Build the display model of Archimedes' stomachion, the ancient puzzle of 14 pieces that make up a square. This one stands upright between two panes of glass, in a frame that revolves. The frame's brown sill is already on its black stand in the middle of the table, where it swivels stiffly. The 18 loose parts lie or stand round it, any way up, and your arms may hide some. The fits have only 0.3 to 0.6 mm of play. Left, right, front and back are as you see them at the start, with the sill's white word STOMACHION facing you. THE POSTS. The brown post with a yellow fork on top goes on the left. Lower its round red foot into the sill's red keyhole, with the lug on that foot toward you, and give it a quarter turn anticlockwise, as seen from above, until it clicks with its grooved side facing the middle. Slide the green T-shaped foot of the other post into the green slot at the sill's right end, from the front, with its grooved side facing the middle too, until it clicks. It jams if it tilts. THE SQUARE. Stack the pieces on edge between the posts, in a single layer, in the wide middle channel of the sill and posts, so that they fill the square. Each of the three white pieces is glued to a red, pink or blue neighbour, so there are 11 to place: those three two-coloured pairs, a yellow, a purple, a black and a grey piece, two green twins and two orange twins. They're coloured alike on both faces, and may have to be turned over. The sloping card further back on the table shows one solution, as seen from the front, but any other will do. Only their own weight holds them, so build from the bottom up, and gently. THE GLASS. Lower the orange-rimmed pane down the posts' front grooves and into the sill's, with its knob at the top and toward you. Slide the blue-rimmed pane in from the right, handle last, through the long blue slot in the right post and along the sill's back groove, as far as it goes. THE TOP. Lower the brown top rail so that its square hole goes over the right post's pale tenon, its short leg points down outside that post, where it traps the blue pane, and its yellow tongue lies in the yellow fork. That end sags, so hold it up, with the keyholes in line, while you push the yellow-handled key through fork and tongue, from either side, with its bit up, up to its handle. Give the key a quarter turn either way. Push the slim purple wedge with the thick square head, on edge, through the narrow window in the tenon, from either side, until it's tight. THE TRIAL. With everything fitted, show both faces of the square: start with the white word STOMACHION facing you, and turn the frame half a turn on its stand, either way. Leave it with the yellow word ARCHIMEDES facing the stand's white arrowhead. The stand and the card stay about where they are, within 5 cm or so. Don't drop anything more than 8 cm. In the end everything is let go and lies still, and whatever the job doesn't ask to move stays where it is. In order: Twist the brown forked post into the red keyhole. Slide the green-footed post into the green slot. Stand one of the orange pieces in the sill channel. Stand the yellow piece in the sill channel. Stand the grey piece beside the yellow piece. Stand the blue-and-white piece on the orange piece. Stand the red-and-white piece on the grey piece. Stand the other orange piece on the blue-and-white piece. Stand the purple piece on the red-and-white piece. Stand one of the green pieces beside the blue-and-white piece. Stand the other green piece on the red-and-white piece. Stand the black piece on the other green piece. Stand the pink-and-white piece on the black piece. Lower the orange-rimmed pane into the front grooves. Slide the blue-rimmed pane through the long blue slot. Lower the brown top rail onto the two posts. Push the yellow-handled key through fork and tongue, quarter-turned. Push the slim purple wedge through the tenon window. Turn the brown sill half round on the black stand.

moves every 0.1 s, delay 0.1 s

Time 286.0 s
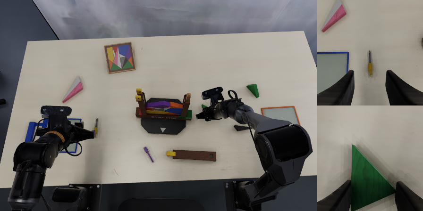C568 R554725331494597525597499526047 L432671303499582558600504496033

R500502496499500500460
R500502496
R500502496
R500502496
R501502496
R501502496
R501502496
R500502496
R500502496
R500493496 L496502507502504506500
R501484497 L492504515504509512500
R500477491501496499490 L489506524507516520500
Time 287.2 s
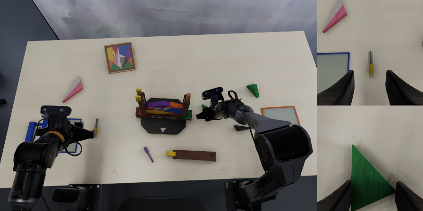C568 R554725331494597525597499526047 L431671304498581559600506495033

R497471489503493499490 L488507529508521526500
R495468479507486498490 L490509532508524530500
R495467469508481496490 L493508532508527531500
R492472468511473493490 L499508531508529531500
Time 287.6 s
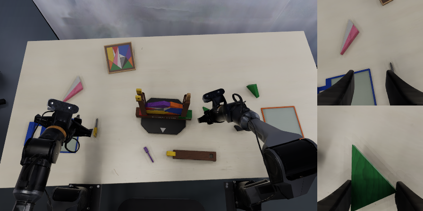C568 R554717325493596527594498533047 L427672312490573567591534477033

R488477473514467491490 L503508530507531531500
R483482483517463490490 L508509527507531531500
R479483492519461491490 L512509525506532530500
R474484497520460492490 L517511522506532529500
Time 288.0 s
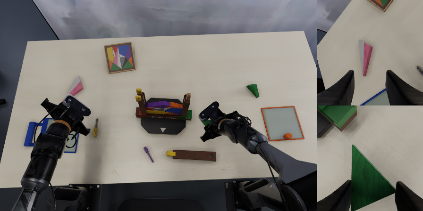C568 R551712314490593535577485562047 L426675321490565576563563455033

R471484499521460493490 L521512520506533529500
R468484498522460493490 L526513516506534528500
R466484497522461493490 L530514514505535527500
R463483495522461494490 L534516509505536526500
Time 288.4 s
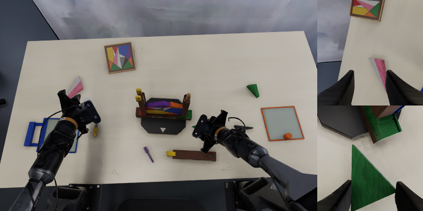C568 R542710311479586546542466584047 L431678328498558581522580444033

R461483494522461495490 L536517506505536524500
R458483492522460496490 L540519501505537523500
R456483489522460497490 L542521498506538522500
R451484489522461498490 L545522492506539521500
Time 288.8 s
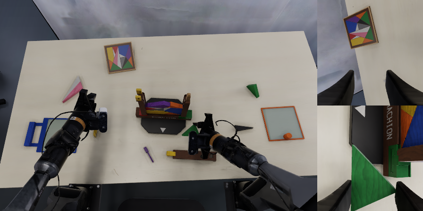C568 R531707307463578550502447585047 L442683330516556582478583448033

R447486489522461499490 L545523488507539519500
R444493496518466500490 L547523483506539516500
R444500502514471501490 L548524479507540515500
R449502506511478501490 L548524473507541514500
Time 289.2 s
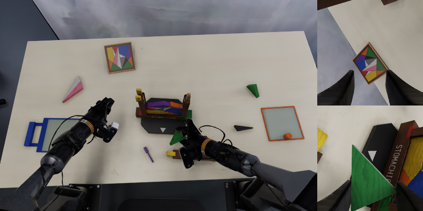C568 R516706303444570545468432566047 L455689327538556574444577471033

R455502508510482502490 L548523468507541512500
R470499506507489502490 L547522464507542509500
R483495506505495503490 L547522461507542507500
R490493505503498503490 L547520460507542504500
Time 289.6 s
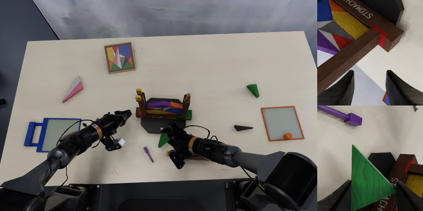C568 R505709303437567538456428554047 L470696319561556556429570507033

R493493505502499503490 L547519460507542503500
R493493505 L543516464506539500500
R494493505 L539513470506536499500
R495494505 L531509476505529497500
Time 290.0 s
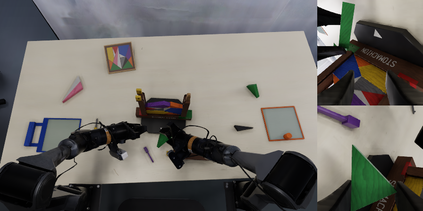C568 R503709303435566538456427553047 L485702307578556528438567541033

R497496503 L525507480505524497500
R499498502 L515504487503515498500
L509502493502508499500
L505502497500503499500
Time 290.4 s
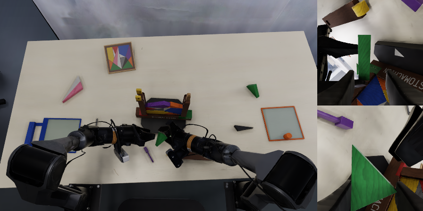C568 R502708304434565539458426552047 L491704302584553511451566557033

L504502499
L503501499
L503501499
L502500500
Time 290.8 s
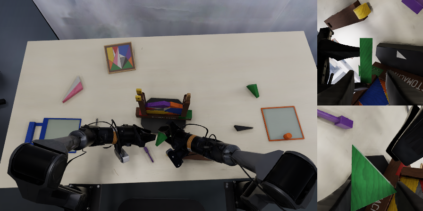C568 R502708304434565539458426552047 L492704301585552510452566558033

hold
hold
hold
hold
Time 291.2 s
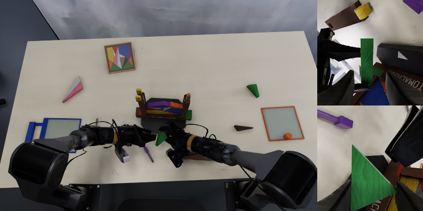C568 R502708304434565539458426552047 L492704301585552509453567558033

L506503500
L512506500
L511505501
L510505502500498500500
L509506503
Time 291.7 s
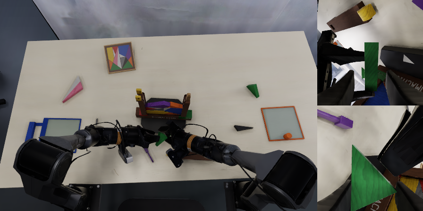C568 R502708304434565539458426552047 L496705301585551508454567558033

L509507503
L506507503
L505507503
L505507503
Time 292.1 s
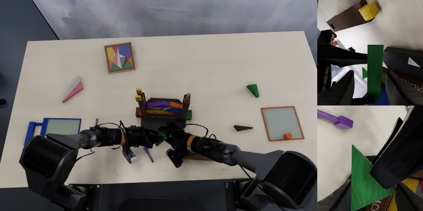C568 R502708304434565539458426552047 L499706301586550508455568558034

L505507504
L505507504
L502506503500498501466
L500505503500499501466
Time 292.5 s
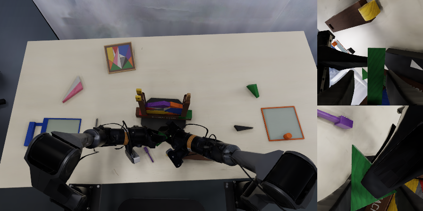C568 R502708304434565539458426552047 L501708301586551509454568558027

L499503502500499501481
L500501500500500500486
L500500500500500500486
L500500500500500500486
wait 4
R500500499
R500500498
R500500498499500500519
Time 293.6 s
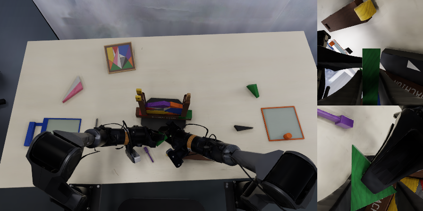C568 R503708304434565539457426552047 L501709302585551509453567557015

R500500498499500500519
R500500499499500500516
hold
hold
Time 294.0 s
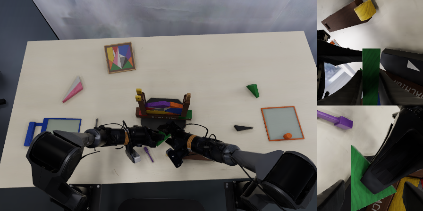C568 R502708304434565538458426553064 L501709302585551509453567557015

hold
hold
R506495496
R512489493
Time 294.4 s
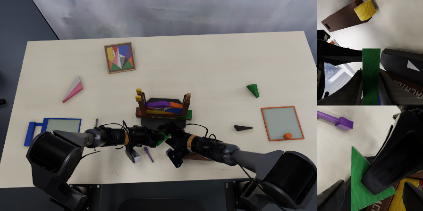C568 R502707304434565538458426553064 L501709302585551509453567557016

R516483496500504500500
R520481501500508500500
R524474509499514501500
R527468515499518502500
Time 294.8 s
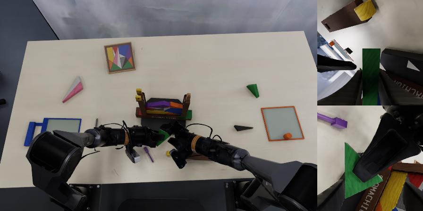C568 R506700303434563541461425553064 L501709302585551509453567557016

R533459518497525506500
R537451519496530509500
R542456515491534513500
R545465511486536516500
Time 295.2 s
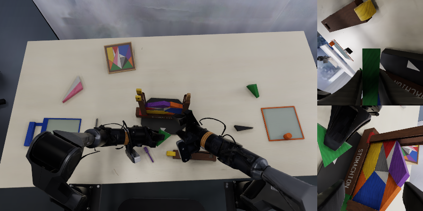C568 R515686309443560556481424562064 L501709302585551509453567557016

R544479504481535519500
R541487499479533520500
R535493493478531522500
R531496490478529523500
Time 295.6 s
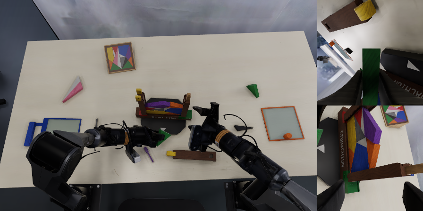C568 R529678311455562565522438575064 L501709302585551509453567557016

R525499487478528524500
R521500485478528526500
R515500483477527527500
R512500482477525528500
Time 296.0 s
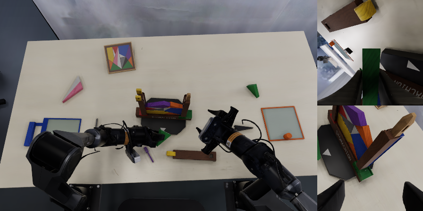C568 R537677307459566563558466574064 L501709302585551509453567557016

R506499480477523529500
R501497479478522530500
R497495480481519529500
R495494482483516527500
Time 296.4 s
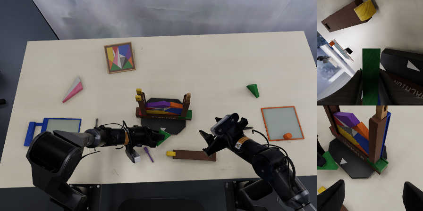C568 R540676302455568558581504558064 L501709302585551509453567557016

R494494484486512523500
R493495486488509519500
R495498490492505512500 L497506489503502507490
R497501494495503506500 L494512478506504514490
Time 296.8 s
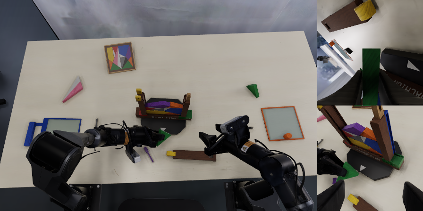C568 R538673298447564555584531544064 L502709301585552509453567558016

R499503497497501502500 L483519466510506523490
R499503498 L472523460513507529490
R500503498 L476518472510505521490
R500503498 L484511487506502512490
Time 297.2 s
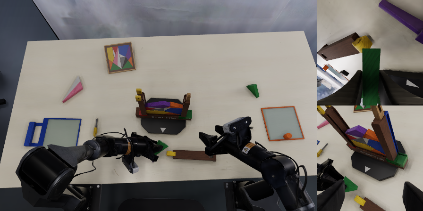C568 R538672297446563556584536541064 L498713291572569508445550567016

R500503498 L491504497502500505490
R500503499 L495501499
R500502499 L496501499
L496502498
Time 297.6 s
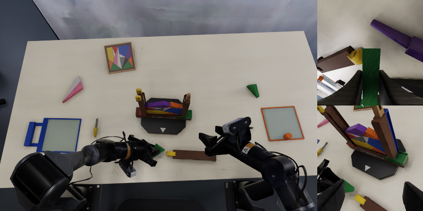C568 R538672296446564555584536541064 L496715289568573510443544569016

L496502498
L497501498
L498501499
hold
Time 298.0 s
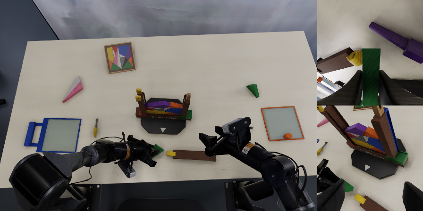C568 R538673296446564555584536541064 L495715289567573510442543569016

hold
hold
L486502497506497510490
L472504494512494519490
L475495507510481517490
